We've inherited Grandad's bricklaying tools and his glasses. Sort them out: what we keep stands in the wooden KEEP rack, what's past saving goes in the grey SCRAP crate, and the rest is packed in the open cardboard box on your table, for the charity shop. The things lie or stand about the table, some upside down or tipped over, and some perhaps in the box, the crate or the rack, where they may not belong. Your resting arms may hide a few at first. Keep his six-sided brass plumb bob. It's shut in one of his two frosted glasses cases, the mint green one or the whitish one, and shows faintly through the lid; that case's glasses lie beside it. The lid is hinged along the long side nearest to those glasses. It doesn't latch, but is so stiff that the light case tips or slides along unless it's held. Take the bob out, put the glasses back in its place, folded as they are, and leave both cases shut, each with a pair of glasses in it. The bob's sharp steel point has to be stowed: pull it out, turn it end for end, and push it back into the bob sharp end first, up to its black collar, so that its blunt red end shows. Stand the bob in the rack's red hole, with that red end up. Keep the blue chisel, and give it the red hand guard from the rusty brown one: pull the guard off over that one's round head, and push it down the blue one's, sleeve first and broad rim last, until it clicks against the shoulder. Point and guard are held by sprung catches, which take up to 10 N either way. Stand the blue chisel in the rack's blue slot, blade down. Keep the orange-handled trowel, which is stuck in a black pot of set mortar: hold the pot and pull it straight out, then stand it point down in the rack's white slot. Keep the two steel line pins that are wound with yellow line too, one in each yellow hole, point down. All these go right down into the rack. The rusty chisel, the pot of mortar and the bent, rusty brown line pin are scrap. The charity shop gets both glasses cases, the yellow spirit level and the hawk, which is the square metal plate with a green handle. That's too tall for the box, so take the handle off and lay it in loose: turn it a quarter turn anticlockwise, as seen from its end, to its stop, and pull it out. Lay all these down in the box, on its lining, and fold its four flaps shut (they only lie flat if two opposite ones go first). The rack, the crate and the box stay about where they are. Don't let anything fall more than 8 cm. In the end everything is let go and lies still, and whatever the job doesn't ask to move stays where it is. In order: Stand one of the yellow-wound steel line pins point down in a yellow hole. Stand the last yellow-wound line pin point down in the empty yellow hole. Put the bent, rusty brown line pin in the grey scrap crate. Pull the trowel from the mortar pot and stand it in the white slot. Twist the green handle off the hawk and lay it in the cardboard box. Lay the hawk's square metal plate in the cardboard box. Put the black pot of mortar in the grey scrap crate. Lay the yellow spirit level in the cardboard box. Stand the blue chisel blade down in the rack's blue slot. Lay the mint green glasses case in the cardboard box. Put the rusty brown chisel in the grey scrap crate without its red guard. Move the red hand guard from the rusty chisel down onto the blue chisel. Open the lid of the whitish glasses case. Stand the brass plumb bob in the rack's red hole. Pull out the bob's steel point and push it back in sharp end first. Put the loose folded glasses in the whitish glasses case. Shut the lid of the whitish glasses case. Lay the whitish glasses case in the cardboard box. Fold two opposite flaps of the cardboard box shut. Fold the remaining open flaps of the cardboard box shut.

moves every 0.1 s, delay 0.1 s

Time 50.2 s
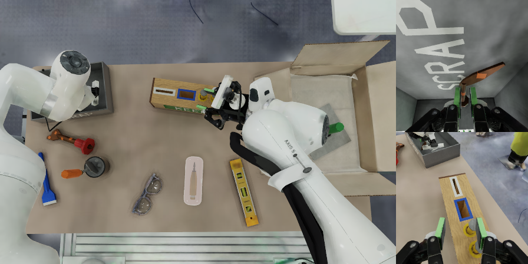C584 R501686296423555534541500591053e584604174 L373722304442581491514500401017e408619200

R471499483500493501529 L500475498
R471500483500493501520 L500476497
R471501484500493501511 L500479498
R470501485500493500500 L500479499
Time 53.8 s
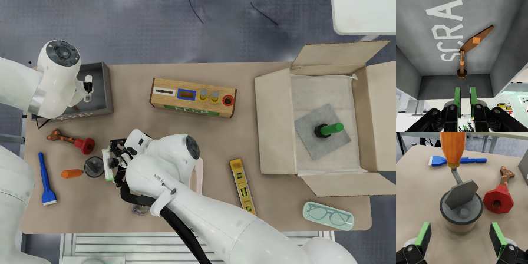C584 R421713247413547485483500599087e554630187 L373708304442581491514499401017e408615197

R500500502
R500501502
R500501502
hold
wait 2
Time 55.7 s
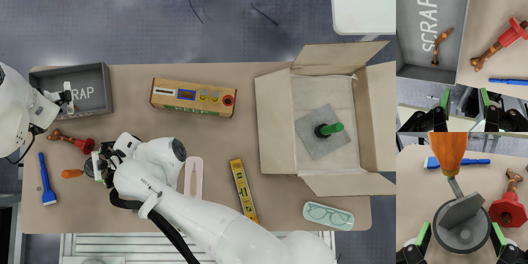C584 R411718245413547485483500599084e548639188 L384687283475597498533507406047e400597167

R501499500500500500460 L511483480504496489500
R501500499500500500460 L510483477504496490500
R501500499500500500460 L512486476505495489500
R501500499500500500460 L511487478505495490500
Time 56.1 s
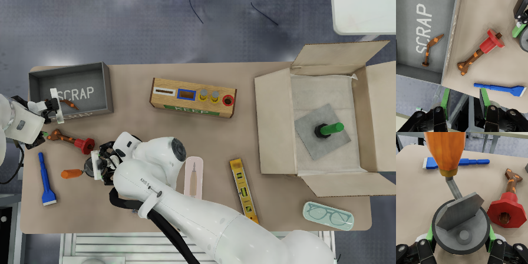C584 R411718246413547486484500599067e548639188 L389680273490599504542507409047e397594153

R501500499500500500460 L511487476504495490500
L514488474504495489500
L513489477504496490500
L511491474505495490500
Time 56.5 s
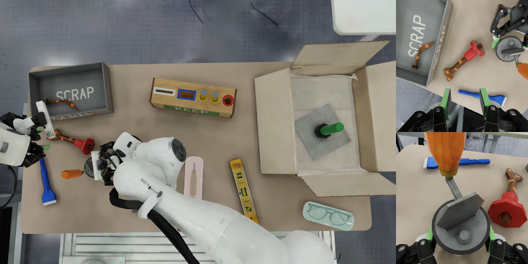C584 R412718246413547485484500599067e548639187 L393675264503600509548507413047e394593140

L514493473505494489500
L513494475505496490500
L512493474504496490500
L512496477503495490500
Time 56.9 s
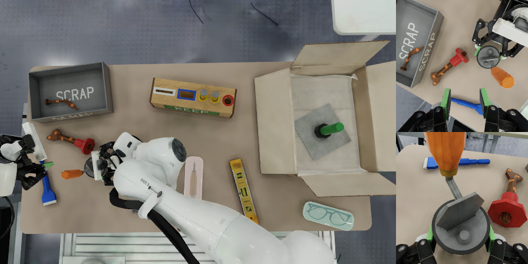C584 R412718245413547486484500599067e548639187 L399671253516597517556505417047e391595123

L511497478504496491500
L507497485503498494500
L507500489502498495500
L508502492502498496500
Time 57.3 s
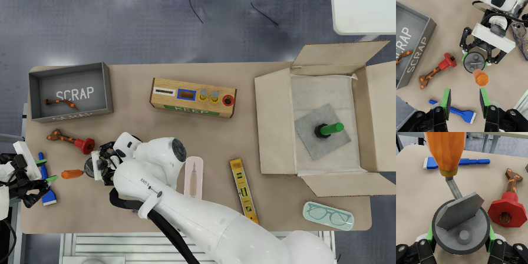C584 R412718245413547486484500599067e548639187 L403670245526594522560502420047e389599111

L508502492502498496500
L506501492502498496500
L505501495501499497500
L504501495501499497500
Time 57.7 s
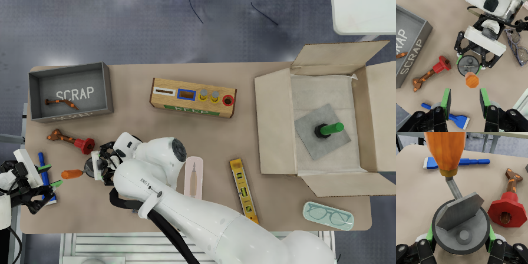C584 R412718245413547486484500599067e548639187 L405671242529592525562501422047e388601107

L504500495501499497500
L504500495502499497500
L503501497
hold
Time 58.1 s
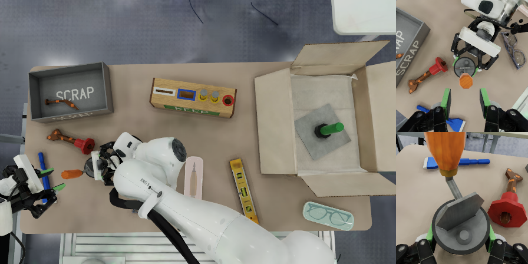C584 R412718245413547486484500599067e548639187 L407672240532591527563500423047e388602103

hold
L500498501
L501499501
L501499501
L500500500
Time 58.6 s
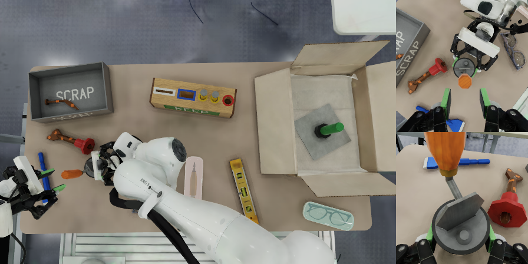C584 R412718245413547486484500599067e548639187 L407672239532591527564500423047e388603103

hold
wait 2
L504508502
L507515505500502500500
L507516506
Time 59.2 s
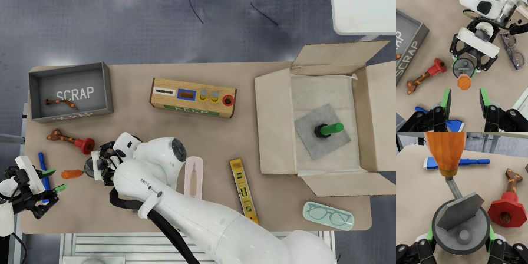C584 R412718246413547486484500599067e548639187 L409675240533591526562500422047e388602104

L505512506
L503509503
L504510503
L503506503
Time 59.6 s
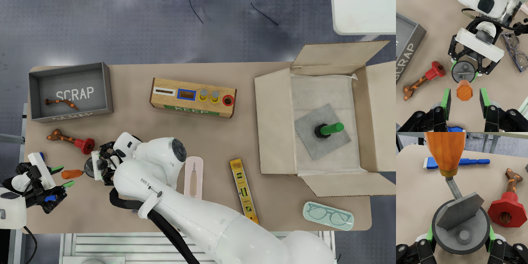C584 R412718246413547486484500599067e548639187 L410679242533591526562500422047e388601107

L502504502
L502505502
L503507503
L503508503
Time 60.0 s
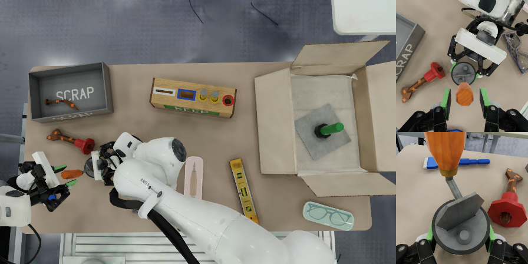C584 R412718246413547486484500599067e548639187 L411681242533591526562500422047e388600108

L503505502
L501502501501500500460
L501500501501500500460
L501501500500500500460
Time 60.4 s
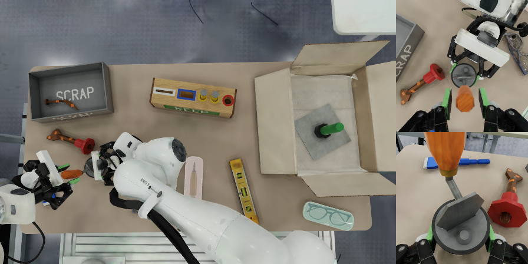C584 R412718246413547486484500599067e548639187 L411682243533591526562500422040e388600109

L501501500500500500466
L501500500500500500475
L500500500500500500475
L500500500500500500475
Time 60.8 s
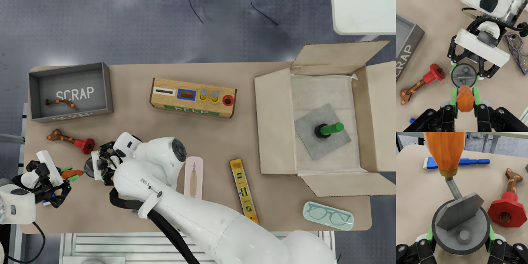C584 R412718246413547486484500599067e548639187 L411682243533591526562500422025e388600109

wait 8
L500497500
L500493500
L500484500
L500477500
L500471500
L499471499
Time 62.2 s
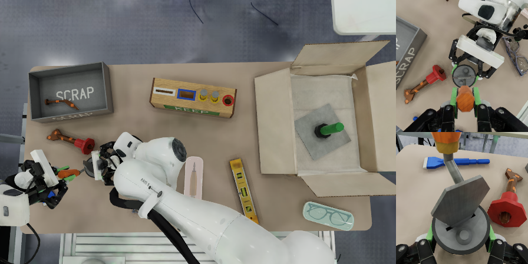C584 R412718246413547486484500599067e548639187 L412676243533590527562500422025e388600108

L499466499
L499460498
L499474498
L499492499
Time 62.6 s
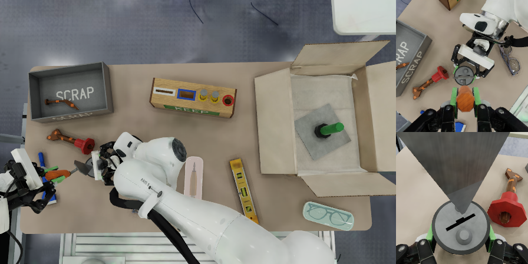C584 R412718246413547486484500599067e548639187 L412661243533590527562500422025e388601106

L499503500
hold
hold
hold
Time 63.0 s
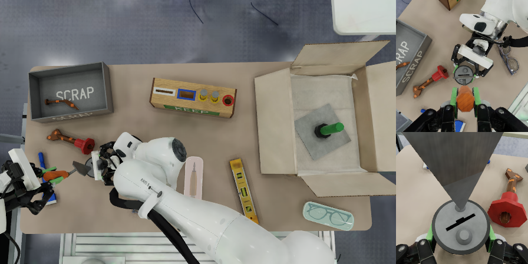C584 R412718246413547486484500599067e548639187 L412662243533591526562500422025e389601106

hold
hold
hold
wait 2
R499500500500500500520 L500485500500498500490
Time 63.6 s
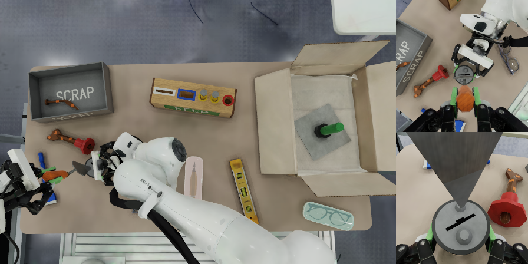C584 R412718245413547486484500599067e548639187 L411661243533591526562500422025e389601106

R499500500500500500520 L500470500500495500490
R500500500500500500520 L500461499500494500490
R500500501500500500513 L500479498500496500490
R511494502 L499481500500496500490
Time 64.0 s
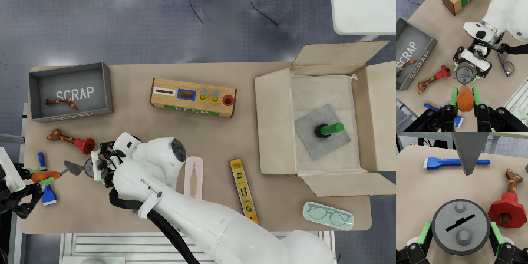C584 R411718245413547486484500599085e549638187 L412650243531590529567501425025e391601105

R522489503 L500474501500495500490
R530484503 L500461500500494501490
R519489500 L500478499499496501490
R519492499500500500463 L503482505499496500490
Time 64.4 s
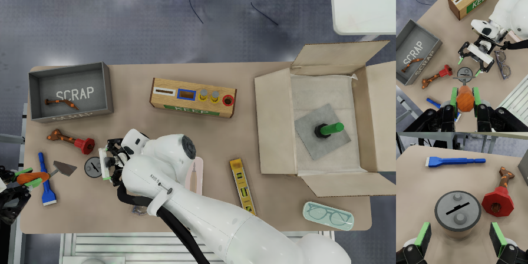C584 R420713248413547486484500599087e555631187 L412637243529591531572501430025e392601105

R525490500500501500463 L507476509500495500490e499495510
R536483503500502500466 L510464510500494500490e500494513
R523487500500501500476 L505480504499496500490
R520492498500501500486 L510494512500496500490
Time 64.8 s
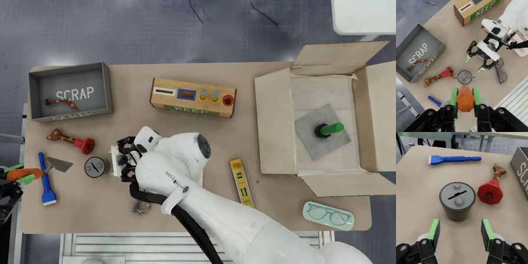C584 R430709249413547487486500599059e560624186 L415628245527590533576501435025e393599109

R524492500500502500495 L518498520500494500490
R536485503500503501500 L526494525500494500490
R525487500 L515496517500496500490
R522491498500501500500 L512503516501496500490
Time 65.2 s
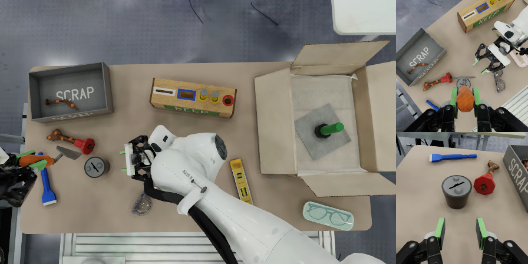C584 R441703250412547490489500599049e567616183 L422626254525591534581500441025e395597116

R525491500500502500500 L517510517501494500490
R536484503 L525514524500494500490
R524488500500501501500 L515509518500496500490
R522491500499501500500 L512507516501496500490
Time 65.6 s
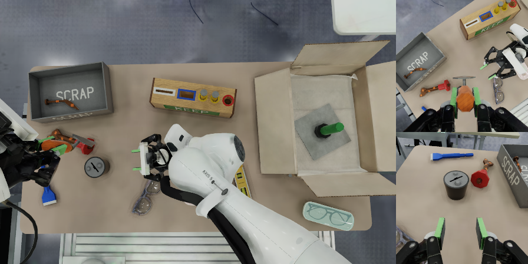C584 R451699252412547492491500600049e573611179 L430631260523591536584500446025e397595121

R525491500500502500500 L516509517501494500490
R536484503500503500500 L525516523501494500490
R524488499 L515510518500496500490
R521492499500501500500 L512506515500496500490
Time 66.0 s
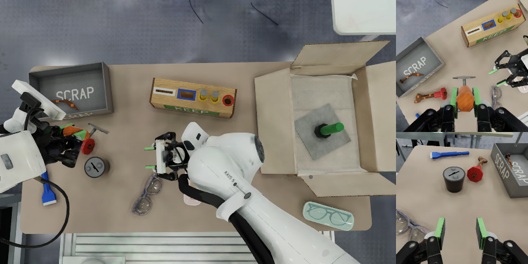C584 R462695253412547495494500600049e579606174 L437636268521590537588500452025e400594127

R525491501500502500500 L516508517501494501490
R536484503 L525515524501494501490
R524487499499501501500 L516510518501496500490
R521492499499502500500 L512506516500496500490
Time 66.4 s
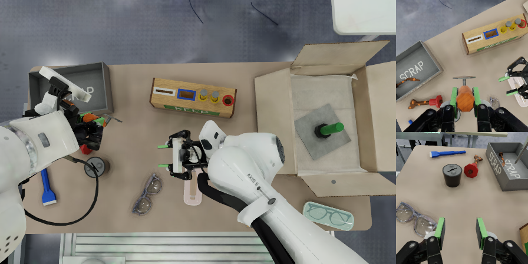C584 R472690254412547497497500600049e584602169 L445640275518590539591500458025e402593135

R526491501 L516508517501494500490
R536484502500502500500 L525515524501494500490
R524488499 L515510518501496500490
R521492499500502500500 L512506515500496501490
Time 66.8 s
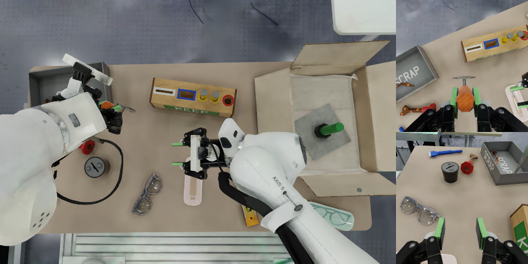C584 R484685255412547499499500600049e589599163 L452646284515590540594500465025e404593144

R525491501 L517508517500494500490
R536484502500503500500 L526515524500494500490
R524489499 L515510519501496500490
R521492499 L513507515501496501490
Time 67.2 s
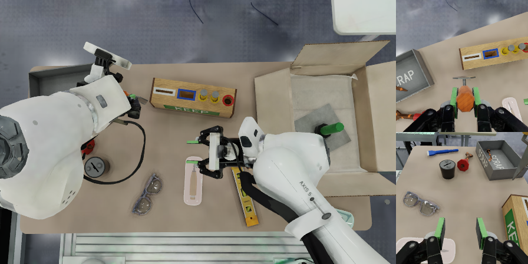C584 R495680257412547503503500600049e592596157 L460651291513590541596499471025e406594154

R526491501500501500500 L517509516501494500490
R537485502500503500500 L526516523500494500490
R523490498 L516510518501496500490
R520494498 L511510513501496501490
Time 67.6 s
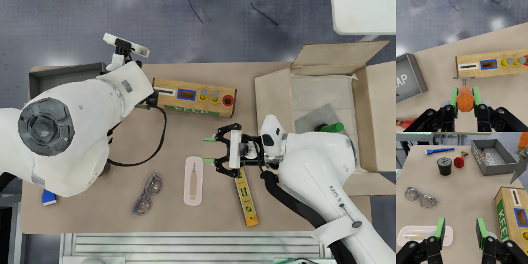C584 R505676258412547505506500600049e595595153 L466655297510590542597499478025e408596162

R527495502499501500500 L512515511501496501490
R538490503500503501500 L518525516500496500490
R524492498 L512516514
R520497498 L502502505
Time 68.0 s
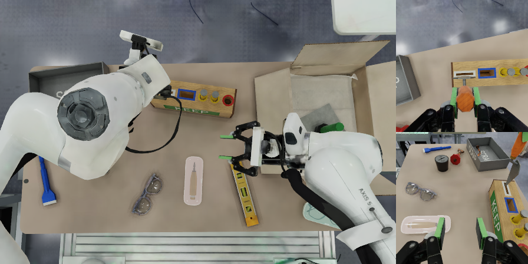C584 R516673260412547507508500600049e598594149 L471663302508591542599500483025e409599170

R528500502499501500500 L500494498
R539497504499502500500 L500498498
R524496499
R520499498500501500500
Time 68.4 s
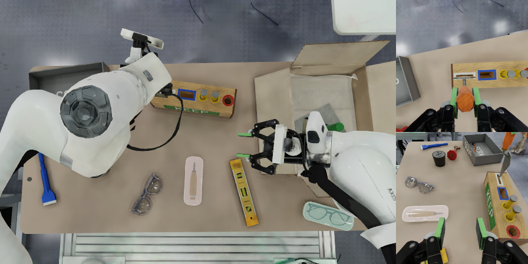C584 R529672261413548509511500599049e600594147 L471662303507590542599500483025e410599171

R527504501500502500500
R539504502500503501500
R524500499
R521502499501501500500
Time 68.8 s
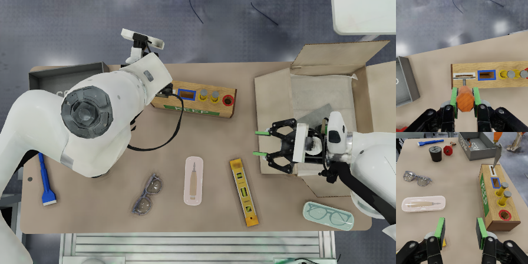C584 R539674262413547512514501599049e602594145 L472662303507590542599500483025e410599171

R526505501501502499500
R537506502
R523503499
R521504500500501501500
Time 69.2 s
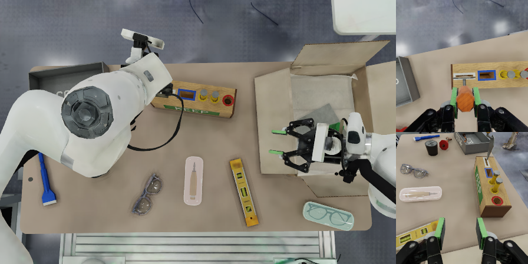C584 R551676263414548514516500599049e603594145 L472662303507590542599500483025e410599171

R526507503500502500500
R537508503500503500500
R522504500
R520503501
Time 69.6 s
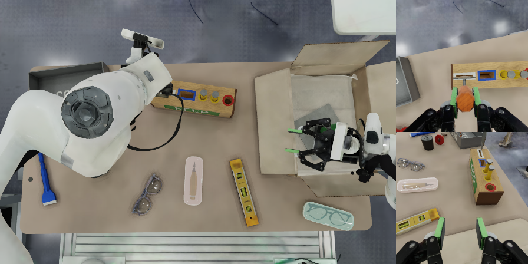C584 R562678265414548517520500598049e605594146 L472662303507590542599500483025e410599171

R527505503500501501500
R538507504500502501500
R523504501
R518503501500501500500
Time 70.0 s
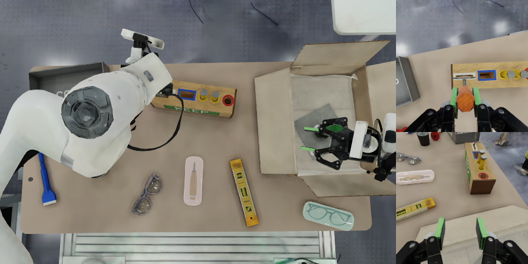C584 R574681266414548519522500598049e607594149 L472662303507590542599500483025e410599171

R526505503
R538508503500503501500
R523504502
R519504502
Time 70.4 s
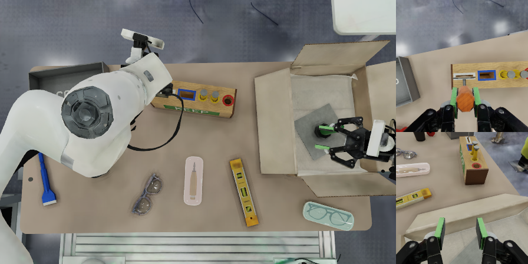C584 R585683267415548522525500597049e608595152 L472662303507590542599500483025e410599171

R525505503500501500500
R537507503500502500500
R523503501
R519503502500501500500
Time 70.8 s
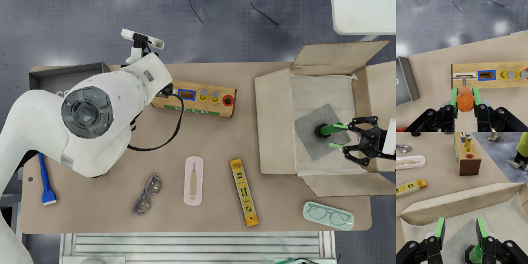C584 R597686269416548524527500596049e610596156 L472662303507590542599500483025e410599171

R524505503
R530507502500502501500
R522504502
R510501502
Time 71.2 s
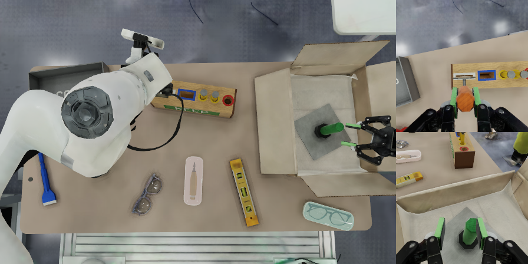C584 R607688270416548526530501596049e612597160 L472662303507590542599500483025e410599171

R507503503501501500500
R508505503
R508507503
R506505503
